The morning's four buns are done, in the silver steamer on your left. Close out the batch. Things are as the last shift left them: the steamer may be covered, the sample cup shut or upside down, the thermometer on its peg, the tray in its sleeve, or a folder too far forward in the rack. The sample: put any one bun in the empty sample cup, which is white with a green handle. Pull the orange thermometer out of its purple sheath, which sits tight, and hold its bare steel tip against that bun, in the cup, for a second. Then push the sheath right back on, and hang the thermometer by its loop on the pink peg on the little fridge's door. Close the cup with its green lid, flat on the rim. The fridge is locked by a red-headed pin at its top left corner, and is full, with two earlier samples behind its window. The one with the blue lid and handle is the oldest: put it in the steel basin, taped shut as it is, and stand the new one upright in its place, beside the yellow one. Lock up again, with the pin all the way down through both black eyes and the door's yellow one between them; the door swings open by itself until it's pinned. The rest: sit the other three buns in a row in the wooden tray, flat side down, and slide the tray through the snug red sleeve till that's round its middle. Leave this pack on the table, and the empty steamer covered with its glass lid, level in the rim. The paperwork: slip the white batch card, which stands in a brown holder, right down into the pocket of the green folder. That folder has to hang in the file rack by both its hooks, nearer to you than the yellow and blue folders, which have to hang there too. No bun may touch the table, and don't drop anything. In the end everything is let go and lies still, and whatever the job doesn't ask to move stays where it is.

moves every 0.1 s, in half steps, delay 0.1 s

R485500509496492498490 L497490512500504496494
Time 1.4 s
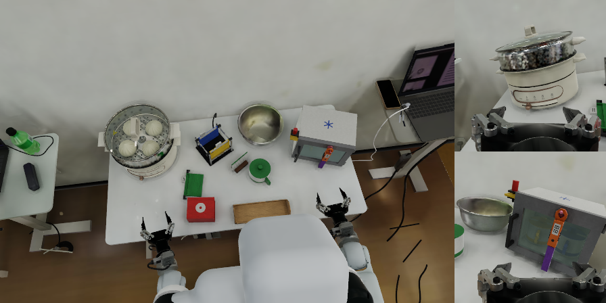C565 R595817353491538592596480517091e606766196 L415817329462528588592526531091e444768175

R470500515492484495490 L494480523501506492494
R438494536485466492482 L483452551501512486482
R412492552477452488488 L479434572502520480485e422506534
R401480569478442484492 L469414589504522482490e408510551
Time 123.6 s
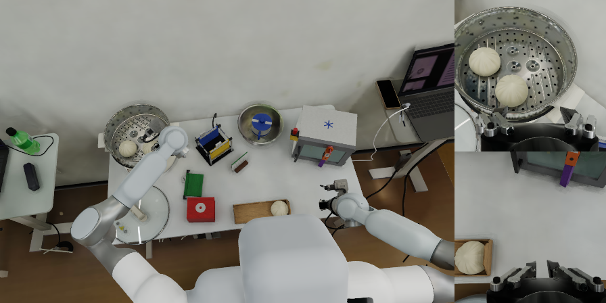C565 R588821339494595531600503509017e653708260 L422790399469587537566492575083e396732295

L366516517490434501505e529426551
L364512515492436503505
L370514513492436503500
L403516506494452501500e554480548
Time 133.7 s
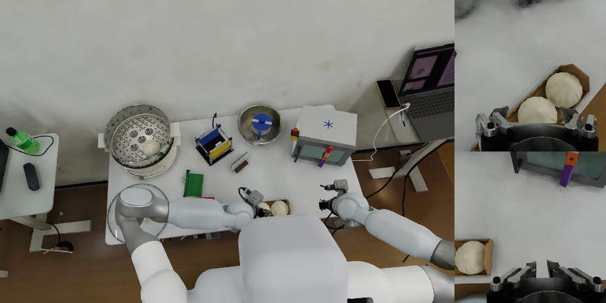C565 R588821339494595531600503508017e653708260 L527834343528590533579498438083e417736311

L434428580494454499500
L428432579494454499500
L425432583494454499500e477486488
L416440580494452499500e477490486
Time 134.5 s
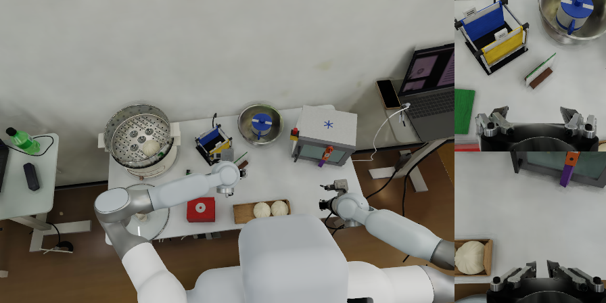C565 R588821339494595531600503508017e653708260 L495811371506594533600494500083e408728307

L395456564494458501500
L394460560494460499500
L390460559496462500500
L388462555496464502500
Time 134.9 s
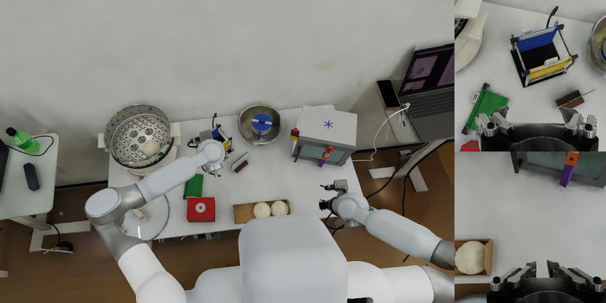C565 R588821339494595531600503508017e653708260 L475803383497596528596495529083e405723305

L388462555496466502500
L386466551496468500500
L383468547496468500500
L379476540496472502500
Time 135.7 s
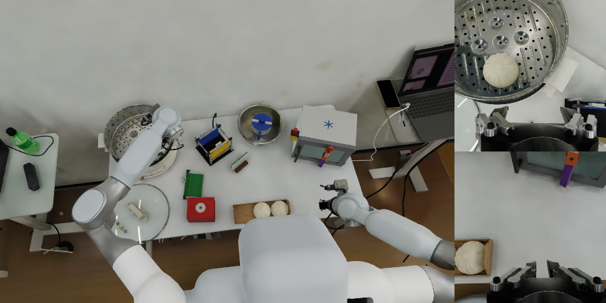C565 R588821339494595531600503508017e653708260 L430794399487598518577499564083e400718302

L382498514498482500506e491510489
L415498510498486500505e495510493
L441502502498490500500
L474500501
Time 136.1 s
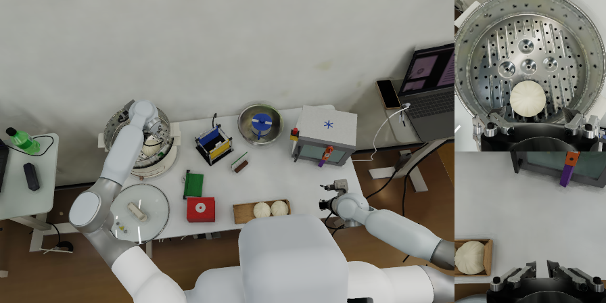C565 R588821339494595531600503508017e653708260 L410794402485598515570500571089e399719300

L492500501
hold
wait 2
L498514500
L496530502
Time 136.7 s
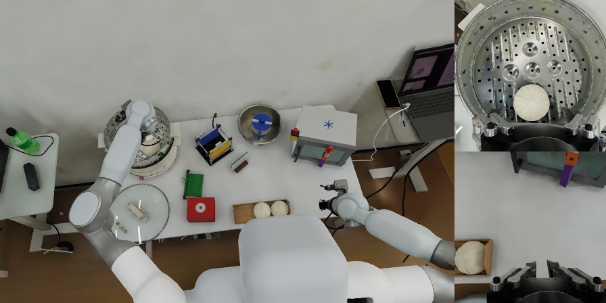C565 R588821339494595531600503508017e653708260 L408794402485598515569500572089e399719300

L494556499
L496572500
L494576499
L492570503
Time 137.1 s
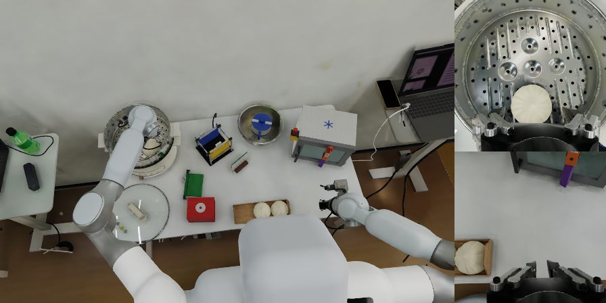C565 R588821339494595531600503508017e653708260 L407805403485598515570499572089e399723300

L489552505
L492538503
L496520502
L498510498
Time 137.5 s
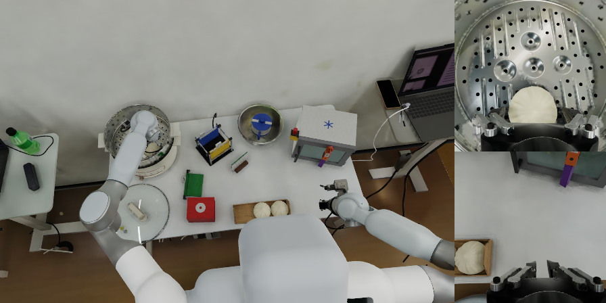C565 R588821339494595531600503508017e653708260 L406814404485598515569500572089e401726302

L500502500500500500467
L500502500500500500467
L500502500500500500476
L500502500500500500489
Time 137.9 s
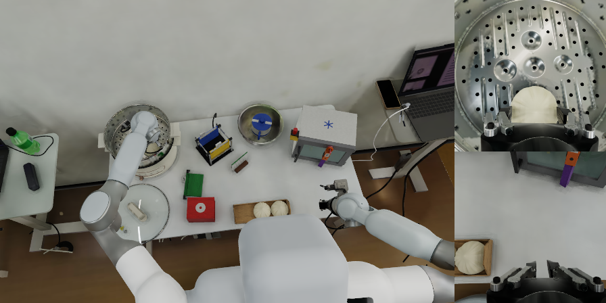C565 R588821339494595531600503508017e653708260 L406815404485598515569500572068e401726302

L500502500500500500489
L500502498500500500489
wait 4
L502482498
L502464498
L502432500
L502410502
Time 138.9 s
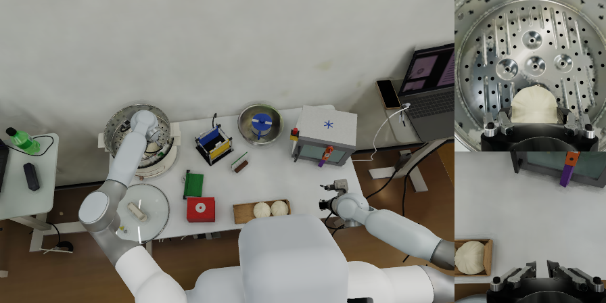C565 R588821339494595531600503508017e653708260 L406811403485598514569501572068e401725301

L512400503504504500490
L522400498504508502490
L560414486503526508490
L591428477507544515490
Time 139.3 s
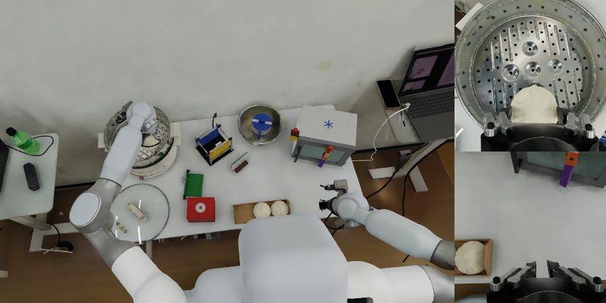C565 R588821339494595531600503508017e653708260 L409794401484598515573501569068e398719300

L614454463507554515490
L617472453505556515490
L612496441503552512490
L609512432503550508490e484480482
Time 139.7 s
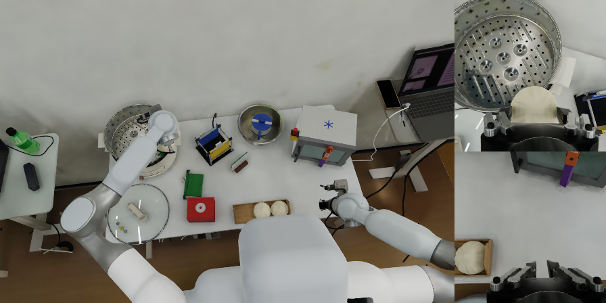C565 R588821339494595531600503508017e653708260 L431786393481595525592508539068e394716296

L604526426501550506490e486478482
L596530425499548508490
L596534423498546504490
L596538421496546502490
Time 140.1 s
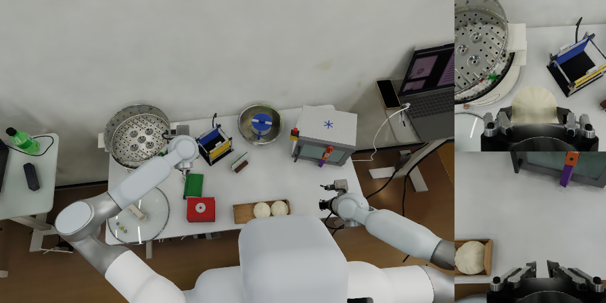C565 R588821339494595531600503508017e653708260 L451792379487594531599512505068e392714293

L592542421496544500490e502488502
L594546423494544499490e507482509
L584548422494542499490
L584552422494540497490
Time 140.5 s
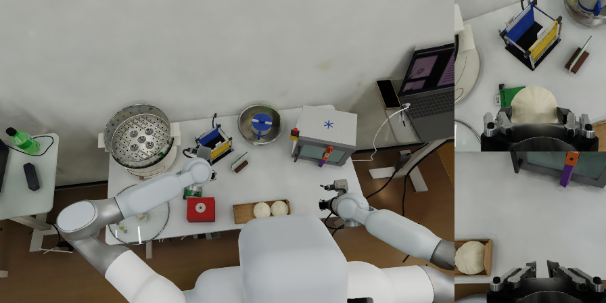C565 R588821339494595531600503508017e653708260 L470801363497595530596511474068e393714294

L577564417492536497490
L577570417492534497490e522506524
L571572417490532497490e525500529
L564572418490530497490
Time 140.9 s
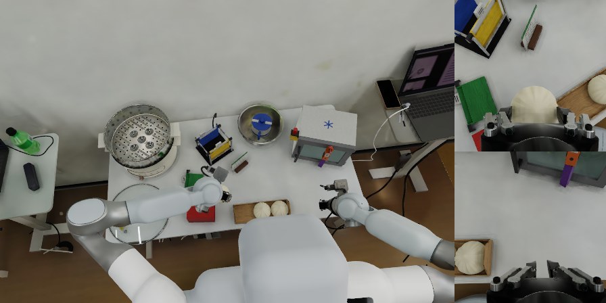C565 R588821339494595531600503508017e653708260 L486815346507597524586507450068e396718297

L564570422492528495490
L564572420492528495490e537518534
L548552440494520497490e537496536
L526532464496514500490
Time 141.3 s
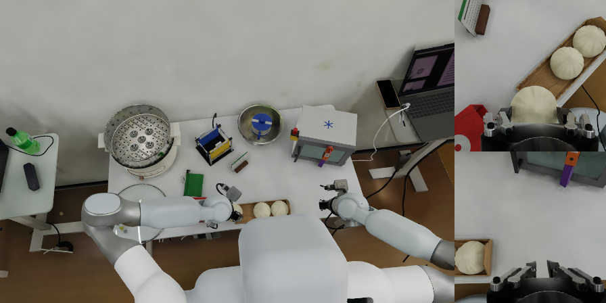C565 R588821339494595531600503508017e653708260 L499829330514598517575501434068e401722302

L511510491500506500490
L502502502e509490509
L501498506e507488507
L501498506
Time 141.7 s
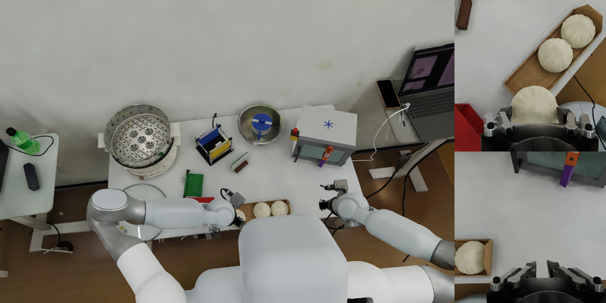C565 R588821339494595531600503508017e653708260 L501832327515598515572500431068e404721305

L501498506
L501498506
L501498506
L500498504
hold
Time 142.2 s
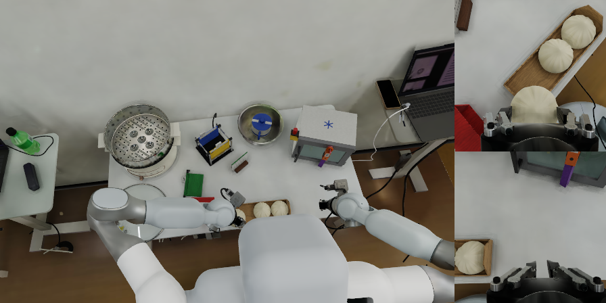C565 R588821339494595531600503508017e653708260 L501832327515598515572500431068e405721306

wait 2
L513508513
L524516524500502500490
L538534540e558490544
L545548549e575490554
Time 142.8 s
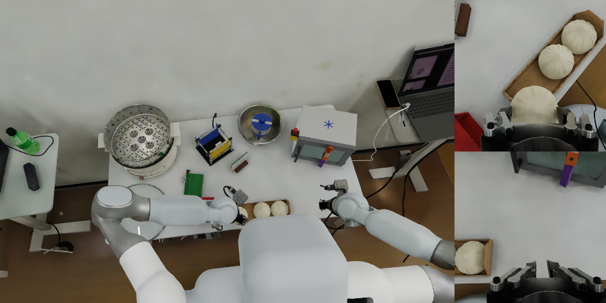C565 R588821339494595531600503508017e653708260 L505834331515598515572500430068e409722309

L528558541500502502490
L512562523
L501558506
L502548500e532502517
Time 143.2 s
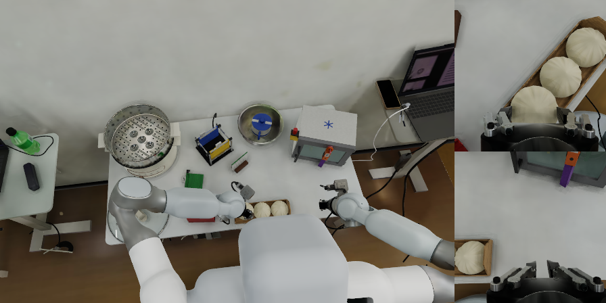C565 R588821339494595531600503508017e653708260 L511844338515598515571500429068e419723315

L500528500e528484517
L494510501
L496502502500500502517
L498504498500500500517
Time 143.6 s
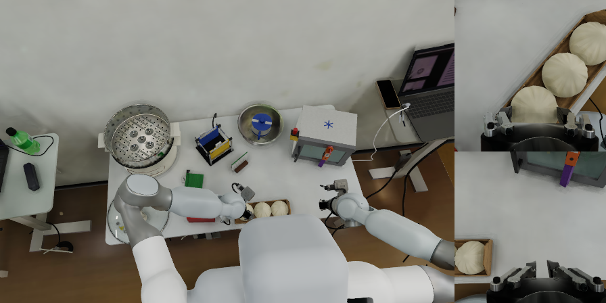C565 R588821339494595531600503508017e653708260 L511849338515598515571500429069e423722318

L498504498500500500513e511486507
L498504498e511486507
L498500500
hold
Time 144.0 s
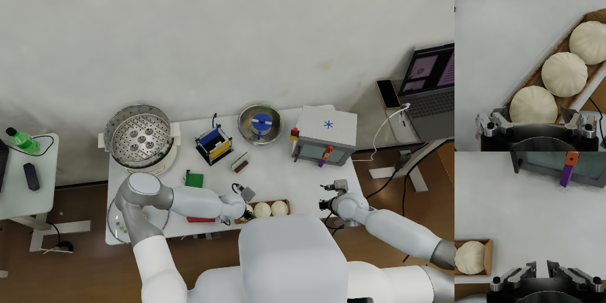C565 R588821339494595531600503508017e653708260 L511849338515598515571500429083e424721318

hold
hold
hold
hold
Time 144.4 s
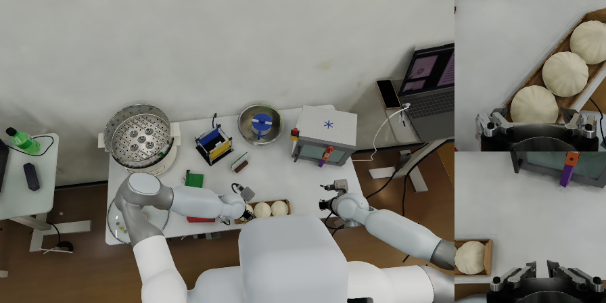C565 R588821339494595531600503508017e653709260 L511850338515598515571500429083e424721318

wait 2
R484506498 L502484498
R468512497 L502468500
R424526492 L497440506
R395536490 L493420509502502500500
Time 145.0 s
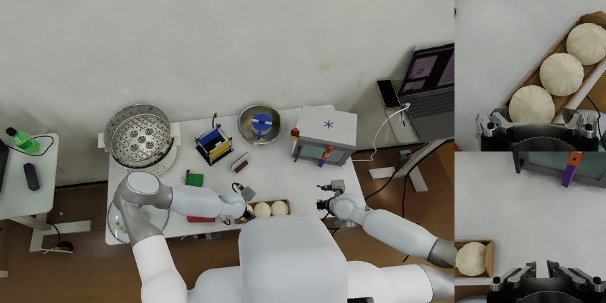C565 R586823339496595532600502507017e653713263 L511845337515598514571499429083e423717318

R371542485500496504500 L470420535505512492481e456422476
R369542485500494504500 L446428559508520485481e434418459
R395532486498494504500 L412442576510520485476
R425522490498496504500 L410448575510522483486
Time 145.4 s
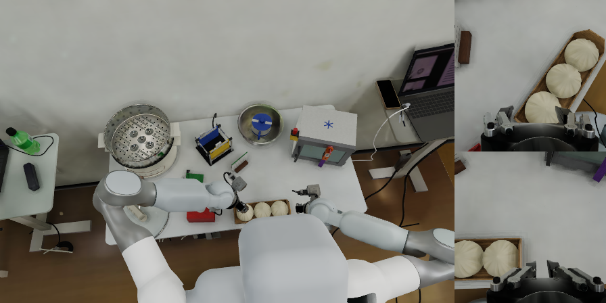C565 R566830337496595532600501508017e648731274 L505830344525596515562496422065e413704312

R466512497 L395464566510524481492
R486504499 L386476557512526479500e431478431
L373492542510526479500e438496434
L370498535510528479500
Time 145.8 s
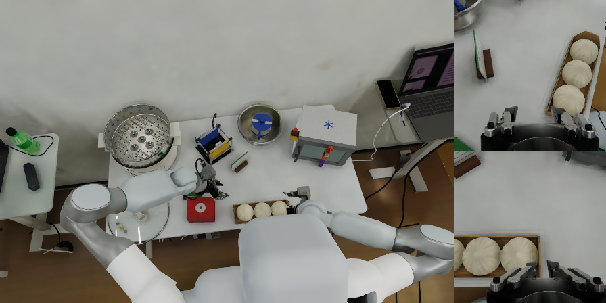C565 R559832337495595532599502510017e645738278 L487823355544589514542494409055e398698299

L366506529510526479500
L367514523510526479500
L369532503510526481495e473562471
L370546489510522483495e478574478
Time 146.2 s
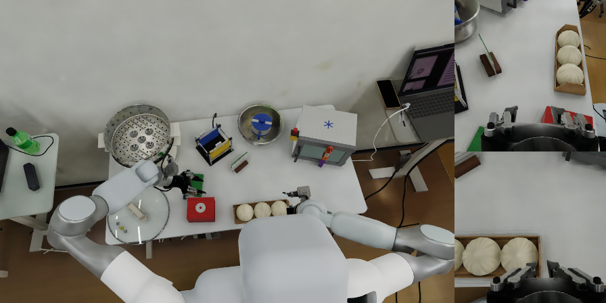C565 R559832337495595532600502510017e645738278 L464823358562578507518495402054e391704291

L386552479508518483474
L394554473507518487476
L422542480505512490480
L447530491503508494492e501554494
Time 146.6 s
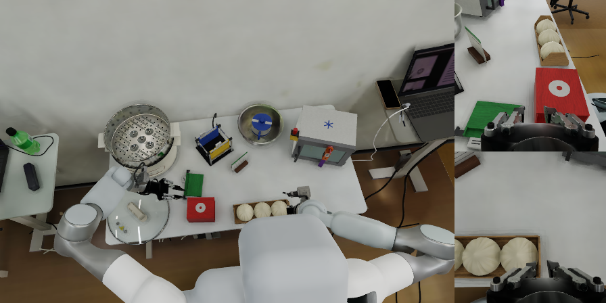C565 R559832337495595532600502510017e645738278 L443831352572569501501500400030e389717288

L476514500e499534492
L489506507
L496502504
L496500502
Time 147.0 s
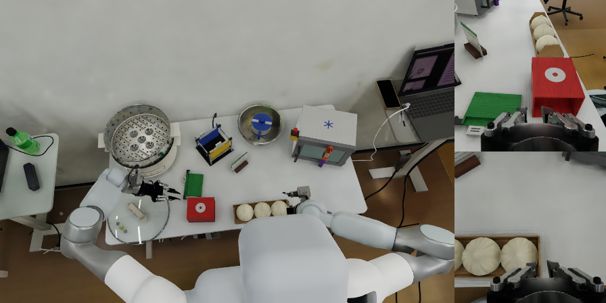C565 R559832337495595532600502510017e645738278 L439834351573568499498500400025e389723288

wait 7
L508508499
L516516498
L534530497500498502500
L549538495
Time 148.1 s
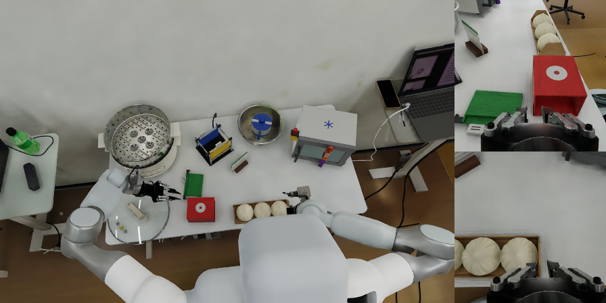C565 R559832337495595532600502510017e645738278 L440836352573569501500501400025e389724288

L553538491e508534501
L549538493e508540499
L540524502
L528518499
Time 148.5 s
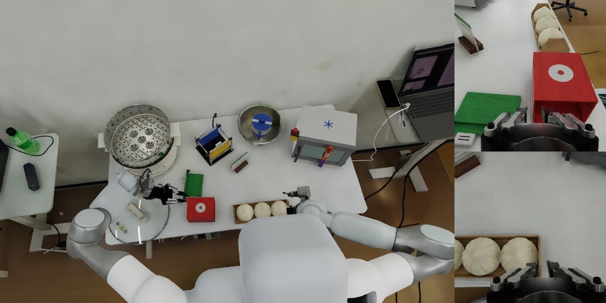C565 R559832337495595532600502510017e645738278 L448844351572569501500501400025e391728288

L516508500
L508504501
L506500501498500500475
L508500501498500500475e499514492
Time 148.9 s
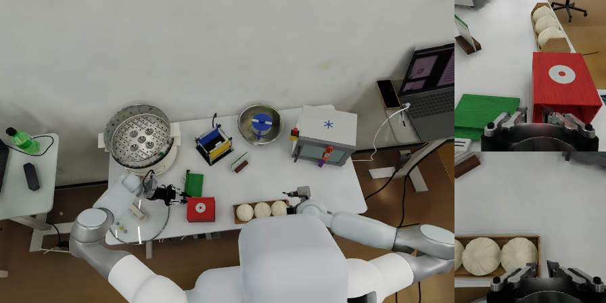C565 R559832337495595532600502510017e645738278 L450846351572569500500500400019e392730289

L506500503500500498486e497514492
L504498502
hold
hold
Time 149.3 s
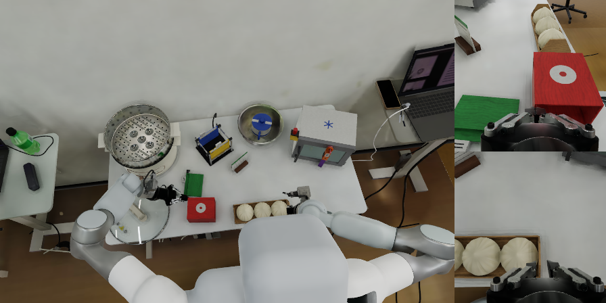C565 R559832337495595532600502510017e645738278 L451846351573568500500500400003e391731288

hold
hold
hold
hold
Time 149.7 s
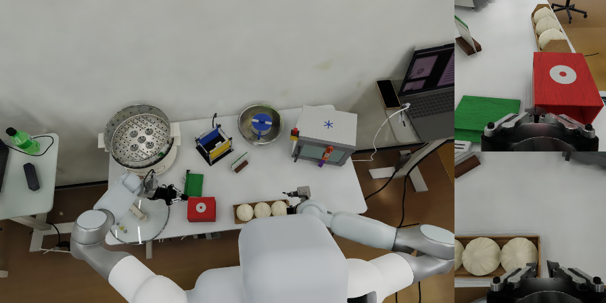C565 R559832337495595532600502510017e645738278 L451846351573568500500500400003e391732288

hold
R499514506
R499528512
R495548514500500502500
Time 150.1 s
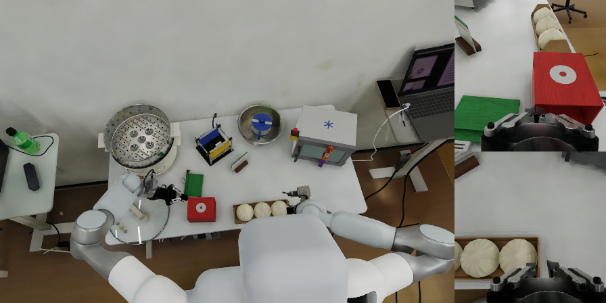C565 R559834338495595532600502510017e644739279 L451846351573568500500500400003e391732288

R494560518
R497552512
R495538508
R496520504
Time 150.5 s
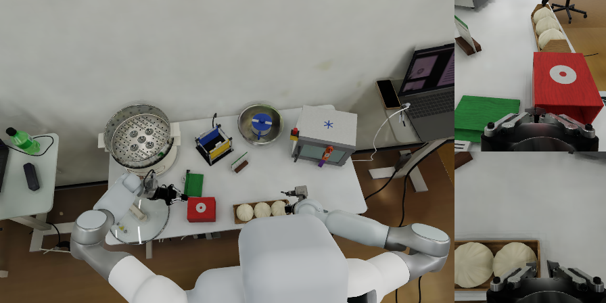C565 R559843341495594532600502509017e642743280 L451846351573568500500500400003e391732288

R496508500
R498502500500498502483
R498502498500498502483
R502502498500500500491
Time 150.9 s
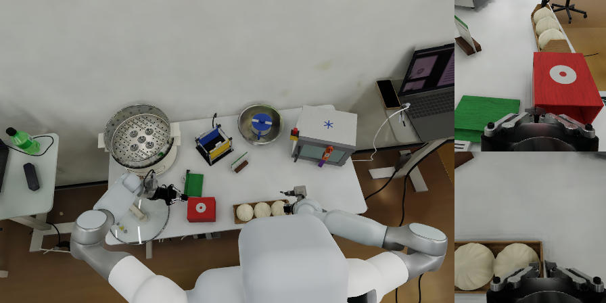C565 R558845342493594532599504510006e642744281 L451846351573568500500500400003e391732288

R502502496
R502502496
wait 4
R502496498 L507494495
R502488498 L511488487500496500497
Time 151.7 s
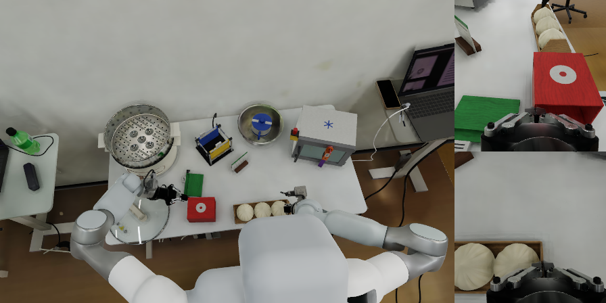C565 R558845342493594532599503510003e642744280 L451845351573568500500500400003e391731287

R500482500 L531490471500490500497
R495478506 L547496452500486500497
R493480511 L545500456500492498497
R493486511 L529504473500496498497e488506477
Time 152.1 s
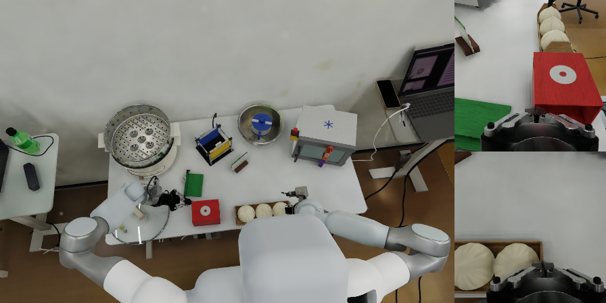C565 R559844340494595531599503510003e642743280 L456845345572569506508500400003e386728282

R493490509 L511504493e495510487
R491490509 L506500497
R493492507 L504498502
R495496506
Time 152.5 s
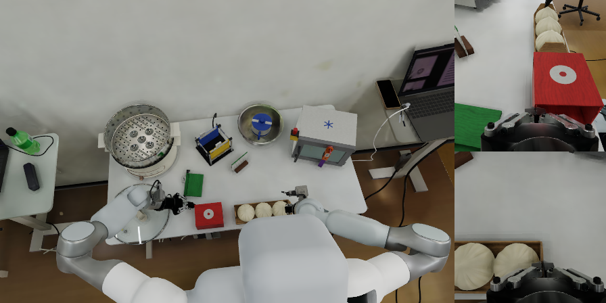C565 R559842341494595532599503510003e643743280 L459845343572569507509500400003e385729279

R496498502
hold
hold
hold
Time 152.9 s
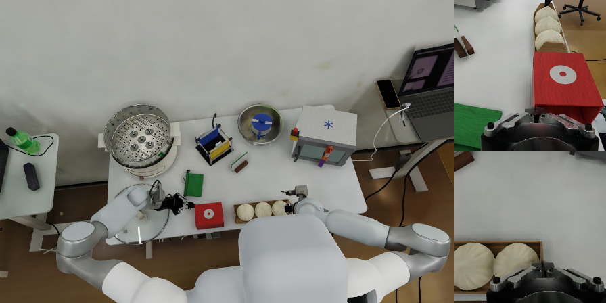C565 R558842341494594532599503510003e642743280 L459845343572569507510501400003e385729279

hold
L516500502
L530500503
L546498505
L552498505
L544496504
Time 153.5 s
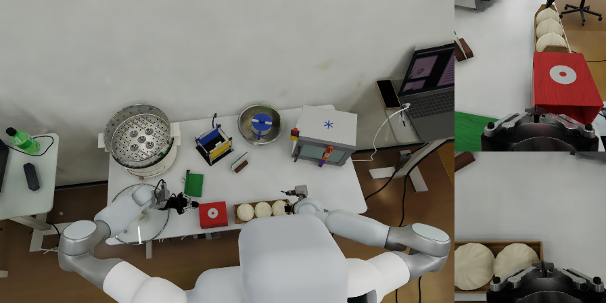C565 R558842341494594532599503510003e642743280 L464846344572569508510501401003e386729280

L532498501
L516498502
L508498501
hold
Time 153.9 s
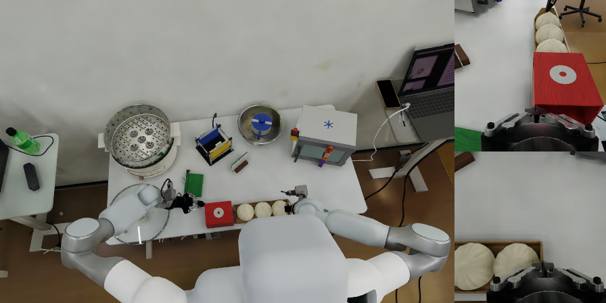C565 R558842341494594532599503510003e642743280 L470845344572569507510500400003e387730282

hold
L504500500
L506500501
L514500499
L518500500
L526498501
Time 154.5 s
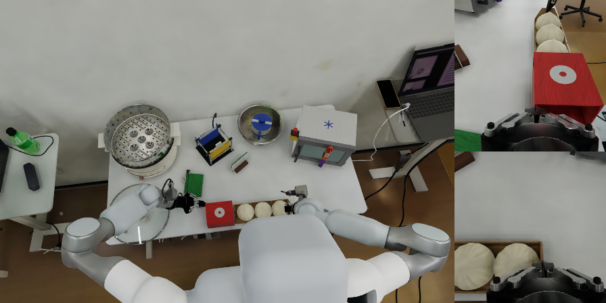C565 R558842341494594532599503510003e642743280 L471845344572569508510501400003e387730283

L528498503
L530498501
L530500501
L520500500
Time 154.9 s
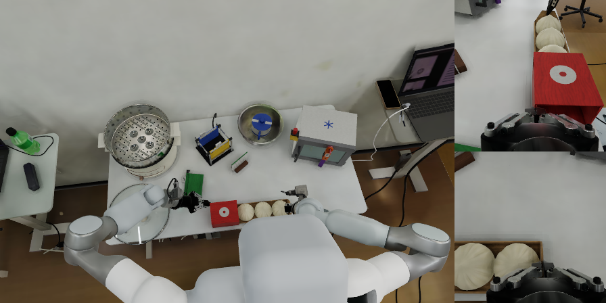C565 R558842341494594532599503510003e642743280 L476845345572569508510501400003e388730284

L508500499
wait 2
R500506500
R500510500
R502514500
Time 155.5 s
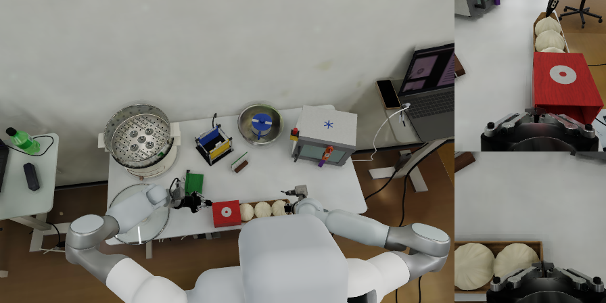C565 R558842342493594532599504510003e642743280 L478845345572569507509501400003e389730285

R502514498
R502510498 L514500501
R502508498 L528500503
R502506498498500498514 L552498503
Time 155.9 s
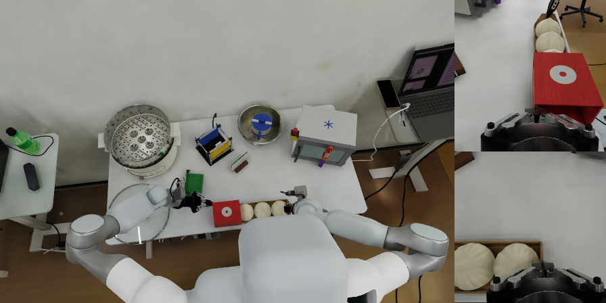C565 R558844342493594532599504510003e642744280 L479846345572569508510501400003e389731286

R502506498498500498508 L562498504
R502506498500500500505 L568496505
R502504498 L570496503
R501504494 L572496501
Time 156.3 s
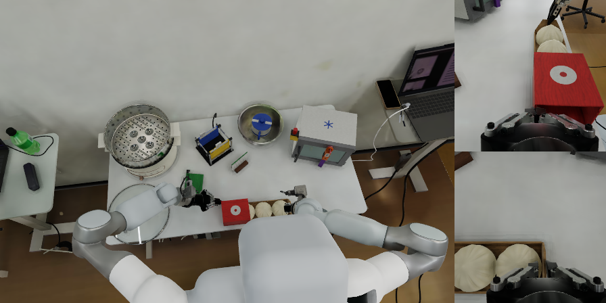C565 R558844342494594533599503510011e642744281 L490846347572569508510501401003e393733290

R500504496 L570498501e522524516
R500502496 L570498501e522528516
L572498501
L572496503
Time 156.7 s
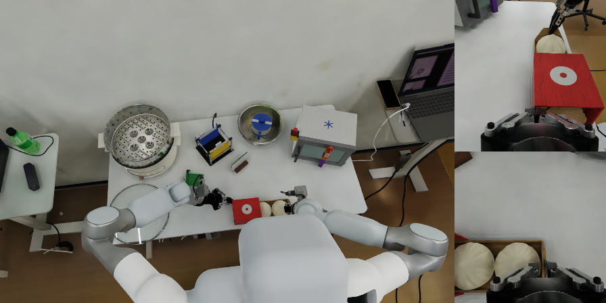C565 R558844342494594532599503510011e642744280 L503846348572569508510501401003e397736294

L570498501
L568498503
L566498503
L548502503e521522510
